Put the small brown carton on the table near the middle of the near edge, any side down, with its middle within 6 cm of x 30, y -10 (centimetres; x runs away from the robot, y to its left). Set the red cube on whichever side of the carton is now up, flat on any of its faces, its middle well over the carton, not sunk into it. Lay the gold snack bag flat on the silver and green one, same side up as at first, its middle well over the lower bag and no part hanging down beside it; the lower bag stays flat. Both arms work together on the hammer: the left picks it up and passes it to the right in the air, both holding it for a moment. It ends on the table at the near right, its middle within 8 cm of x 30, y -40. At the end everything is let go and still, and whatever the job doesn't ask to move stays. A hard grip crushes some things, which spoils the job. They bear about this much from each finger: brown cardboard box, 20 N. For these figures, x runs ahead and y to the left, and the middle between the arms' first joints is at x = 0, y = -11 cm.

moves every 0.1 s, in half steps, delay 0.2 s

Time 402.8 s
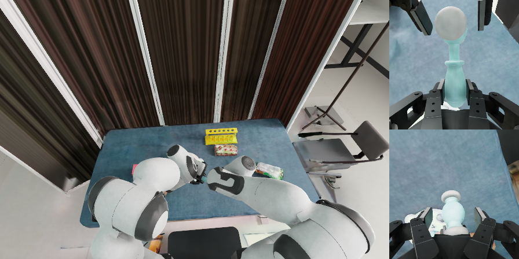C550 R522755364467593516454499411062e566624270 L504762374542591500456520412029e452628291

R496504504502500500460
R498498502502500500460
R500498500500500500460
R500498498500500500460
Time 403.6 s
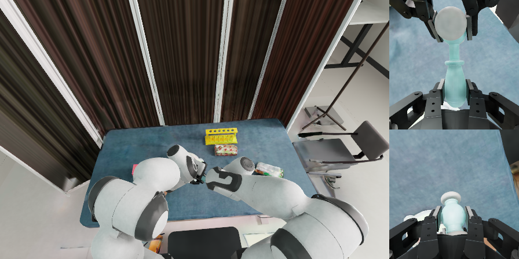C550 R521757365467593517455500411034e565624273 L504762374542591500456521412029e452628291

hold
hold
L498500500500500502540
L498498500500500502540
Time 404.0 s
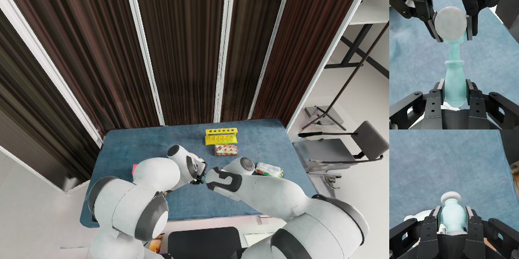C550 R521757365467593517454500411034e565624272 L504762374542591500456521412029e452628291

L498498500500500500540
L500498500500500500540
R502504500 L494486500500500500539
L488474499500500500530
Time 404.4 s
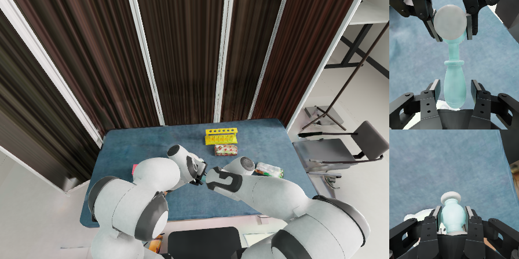C550 R521756365467593517455500411034e565624272 L504762374542591500456520412050e452628291

R512504499500498500490 L478454498500500500522
R524502496500496500490 L472444498498500500513
R551506490500492500490 L476450496498500500505
R565504485500488500490 L480460496
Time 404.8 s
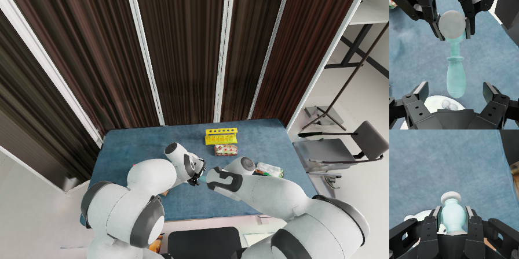C550 R522757365467593516455500411034e565624272 L501755374542591500456521412082e450627287

R553504486500490502490 L488480497
R549504488500490502490 L494490500
R555504487500488500490 L498498500
R574506484500486500490
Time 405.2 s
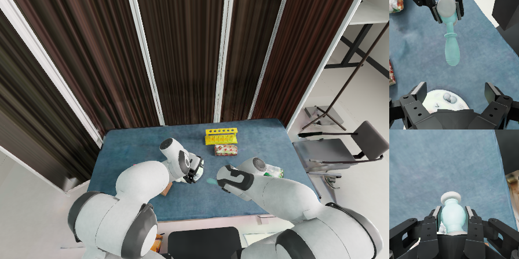C550 R534758362466593514462500408034e568624269 L498748374542591500456520412085e447625281

R547502488500490502490
R543504490500492502490
R553506488500488500490
R576506484500488500490
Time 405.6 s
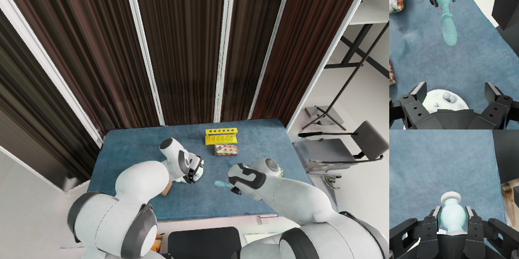C550 R546759360465593511469500405034e570624266 L498748374542591500456520412085e446625280

R547502488500492502490e495500494
R539502489500490502490e492500499
R551506488500488500490
R575508488498488500490
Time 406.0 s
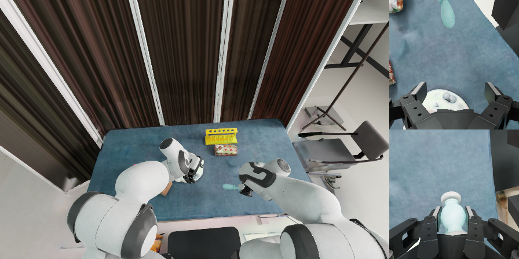C550 R558760357464593509476500403034e571625265 L498748374542591500456520412085e446625280

R549504492498490502490
R541508493500490502490
R551516490500488500490
R561520485500490500490
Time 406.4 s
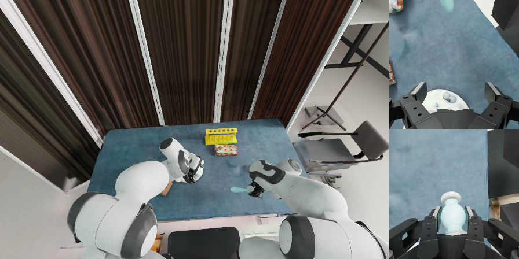C550 R569761355463593505484499401034e571624268 L498748374542591500456520412085e446625280

R545532492500492502490
R526540496500494502490
R518538498
R508530503
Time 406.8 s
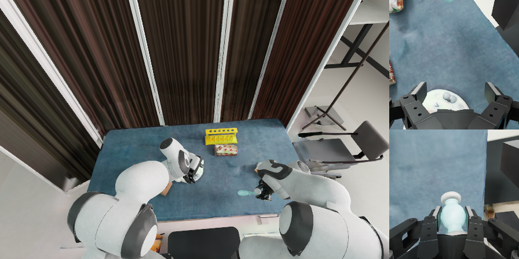C550 R580767353463593503491499400034e573624274 L498748374542591500456520412085e446625280

R498526504
R498532502
R500528502
R498516506
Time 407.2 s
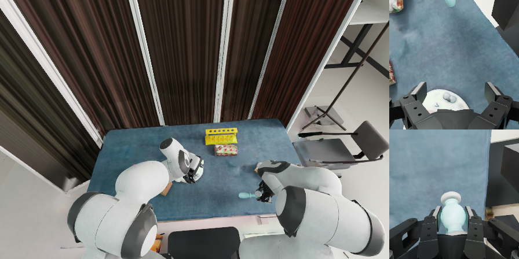C550 R581774352463593502491499400034e573625284 L498748374542591500456520412085e446625280

R498510502
R500510500
R500512502
R500516502
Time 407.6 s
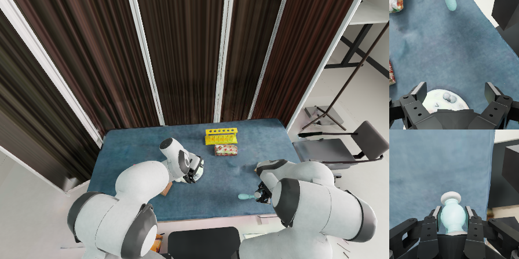C550 R581777353463593502491499400034e573625290 L498748374542591500456520412085e446625280

R500516502
R500510502
R498504502
hold
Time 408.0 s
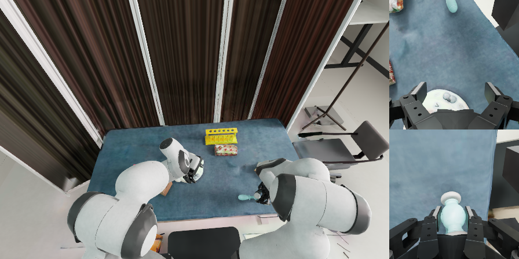C550 R581780353463593502491499400034e573626293 L498748374542591500456520412085e446625280

hold
hold
hold
R500502500500500500528 L490504501500500502460
R500502500500500500528 L478506502502500504460
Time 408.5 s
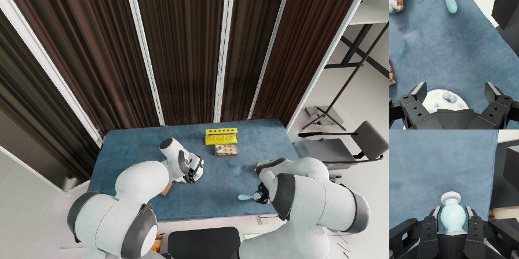C550 R581780353462593502491499400034e573626294 L498748374542591500456520412085e446625280

R500502500500500500528 L451512506501500508464
R500500502500500500520 L433514507501500510472
R500500502500500500511 L450510504499500508482
R504494500 L454508502500500506491
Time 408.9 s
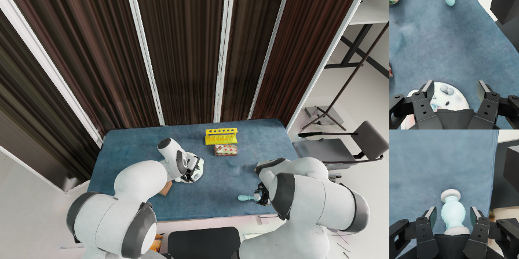C550 R581780353463593502491499400055e573626294 L491750375538592500456519412059e446625281

R504490498 L447510506501500508500
R506484499 L425516510501498512500
R502486498 L453510504499500508500
R508478497 L462510503500500506500
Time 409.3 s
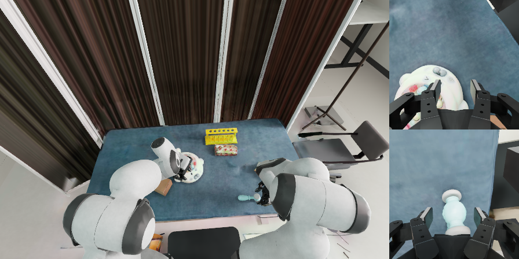C550 R582779353463593503491499400061e573626293 L479752377532595501455516412045e444625281

R512466495 L447512506499500508500
R516454495 L423516510501498512500
R510470495 L453510506501500508500
R510470497498498496500 L463510505501500506500
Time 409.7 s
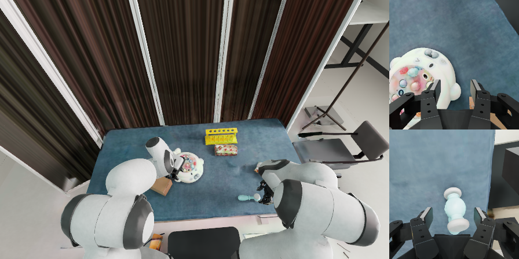C550 R584774353463593503491500400061e574625286 L467755378526596500455513412045e443625283

R512460501499496494500 L449514506499500508500
R516440503499498494500 L423518508499498512500
R510460499 L453508506499500508500
R506468502499496492524 L461508507501500506500
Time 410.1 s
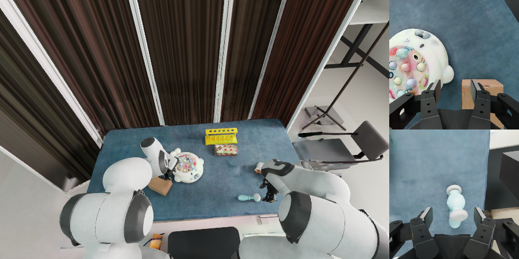C550 R586766354465594502493500400061e574624277 L456758379520598500455510411045e442626285

R503462508499494486524 L449512508499498508500
R507442513499494482520 L423518510499498512500
R506460502497496490511 L453510506499500508500
R503468506497496486500 L463508507501500506500
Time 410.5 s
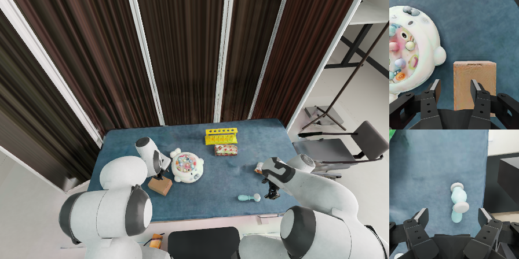C550 R588758356472596502496500400078e572624268 L445760381514599500455507411045e441626287

R503462514500492480500 L449512508501498508500
R501448518500492478500 L429516508499498510500
R501464506497496486500 L453510506499498508500
R506476504499498488500 L471506506500500506500
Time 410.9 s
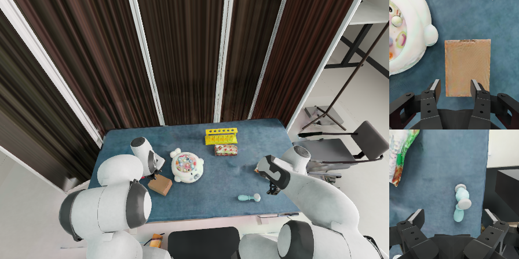C550 R588749359483599500501501400085e569625262 L433763382508600500455504411045e440627290

R503478506501496488500 L472506504500500506500
R501474508501496488500 L465508505
R504480502499498492500 L473506506500498504500
R506486502499498492500 L484504503
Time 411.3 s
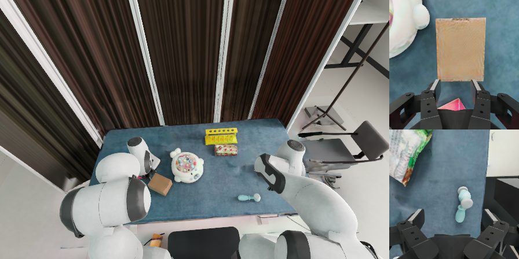C550 R588743361492600500505501400085e566626258 L426764383504600499456501410045e438628293

R504486500499498494500 L486504503502500504500
R502486500499500494500 L484502503
R502488500500500496500 L486504501
R504488502500498494500 L486504501500500502500
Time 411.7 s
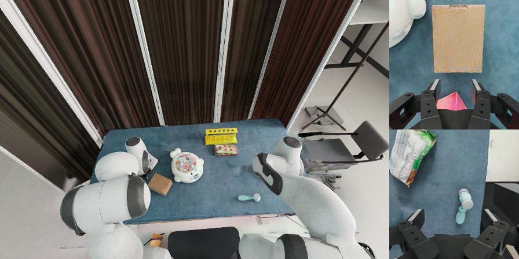C550 R588740362497600500507500400085e565626257 L422765384501600500456500410045e438629295

R502488500500498494500 L486504503
R502492498 L492502503
R504496496
R504500496
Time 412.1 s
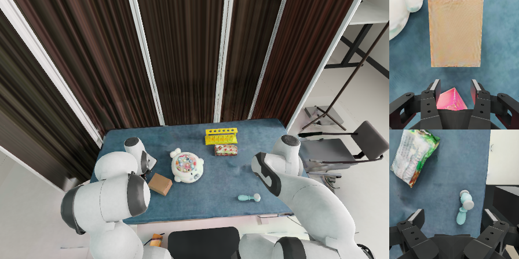C550 R588738363500600500508500400085e565626256 L419766384500600500457500410045e437629295

R502500498
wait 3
L500510500
L500522500
L500544500
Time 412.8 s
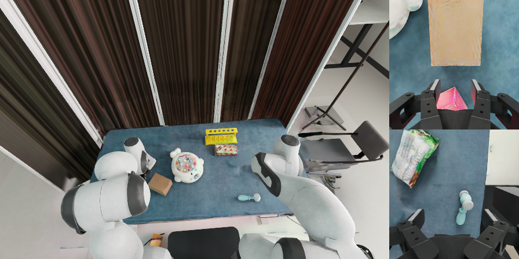C550 R588738363500600500508500400085e564626256 L419766384500600500456500410045e437629296

L500558502
L504558500
L504548500
L510526499
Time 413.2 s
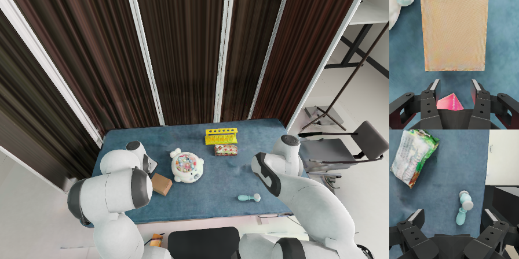C550 R588738362500600500508500400085e564626256 L419775384500600500456500410045e438632302

L516512495
L529502490500502500500
L537500485
L548498476500504500500
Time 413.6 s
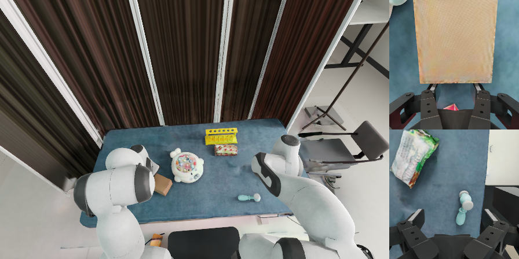C550 R588738362500600500508500400085e564626256 L421781383500600500456500410045e438634306

L554498472
L561498467
L563498467500498502500
L540498475
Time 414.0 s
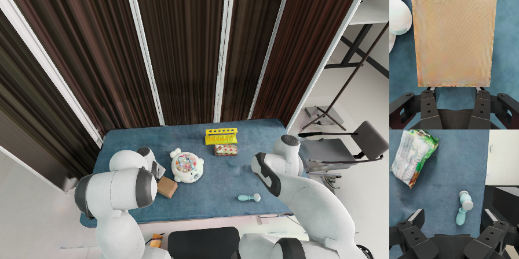C550 R588738362500600500508500400085e564626256 L432781379500600499454500411045e441632304

L540498475500494500500
L546498472500492500500
L548500472
L550498474502496500500
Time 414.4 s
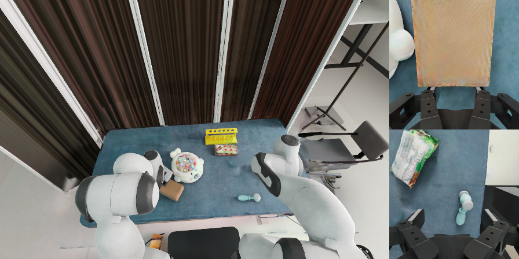C550 R588738362500600500508500400085e564626256 L441781373500600499457499410045e443631300

L546498474500494500500
L546498476
L550498478
L550500478
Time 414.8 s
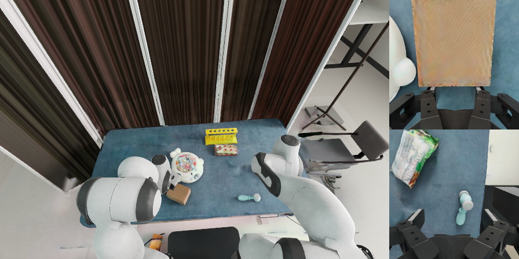C550 R588738362500600500508500400085e564626256 L452781367500600499459499409045e446629297

L550500476
L552498476
L544498480
L548498478
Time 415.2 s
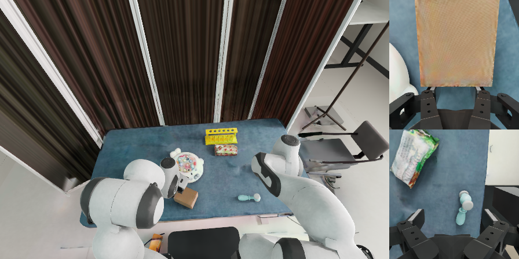C550 R588738362500600500508500400085e564626256 L463781363500600499459499409045e448629295

L527498486
L517498491
L519498492
L527500488
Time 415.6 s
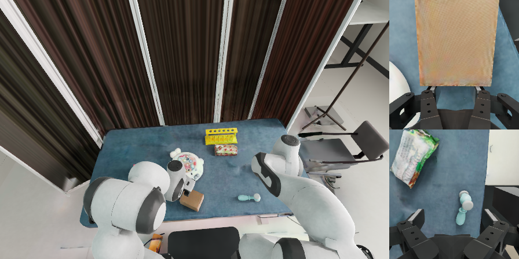C550 R588738362500600500508500400085e564626256 L471781359500600499459499409045e450629293

L523500490
L513498493
L510498495
L513498493
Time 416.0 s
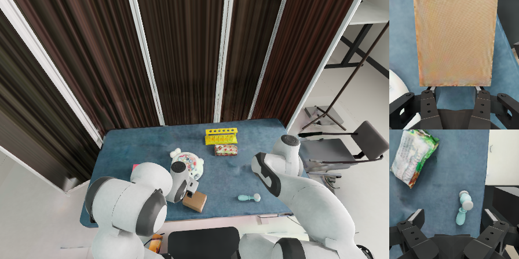C550 R588738362500600500508500400085e564626256 L475781358500600499459499409045e451628293

L513500493
L513500493
L510498495
L506498497
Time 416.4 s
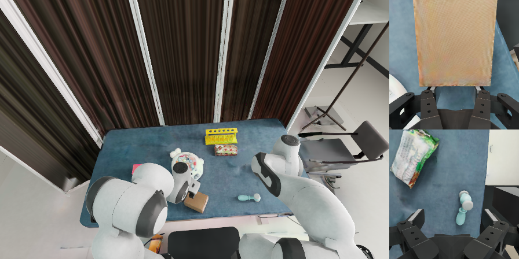C550 R588738362500600500508500400085e564626256 L477781357500600499459499409045e451628292

hold
hold
hold
L496488500
L492478503
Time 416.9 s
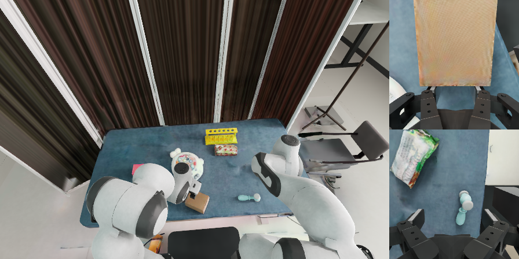C550 R588738362500600500508500400085e564626256 L479781356500600499460499409045e451628292

L481456508
L475444510500498500500
L456440518500494500540
L444446525500494500540
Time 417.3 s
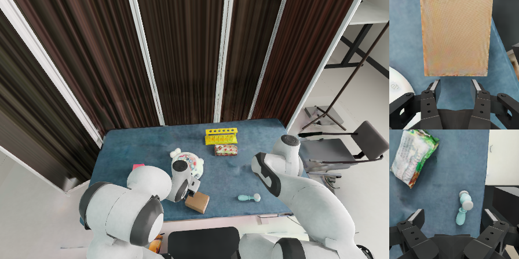C550 R588738362500600500508500400085e564626256 L476774357500600500460500408045e449627287

L433470533500492500537
L437488533500490500528
L445500530498492500520
L445500534498492500512
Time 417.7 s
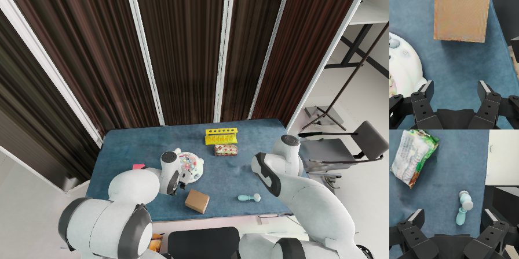C550 R588738362500600500508500400085e564626256 L464765363500600500466500406069e443625279

L441498537500490500500
L437500537500490500500
L464502521
L466502521498496500500
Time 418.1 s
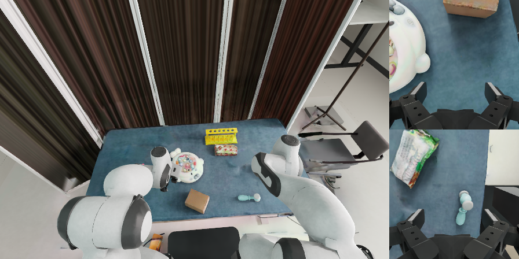C550 R588738362500600500508500400085e564626256 L452765370500600500473500404085e442625282

L456500526500492500500
L433500539500488500500
L460500523
L470502522498496500500
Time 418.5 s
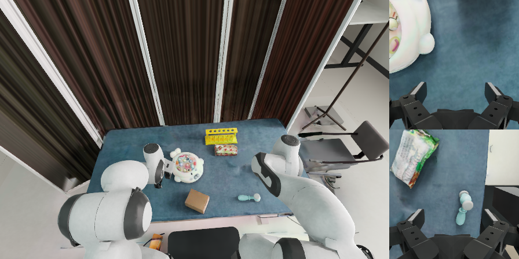C550 R588738362500600500508500400085e564626256 L442764375500600500479500402085e441626286

L458500527498492500500
L431500538500488500500
L458502525
L470502522500496500500
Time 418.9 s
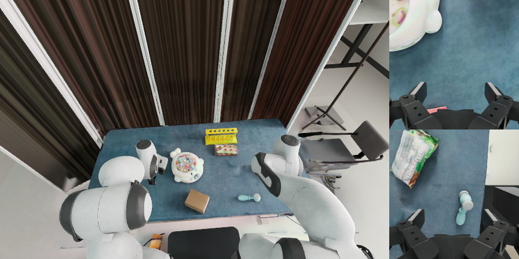C550 R588738362500600500508500400085e564626256 L432764380500600500485500401085e440627290

L458502527498492500500
L431500538498490500500
L458502523
L468500521500494498500
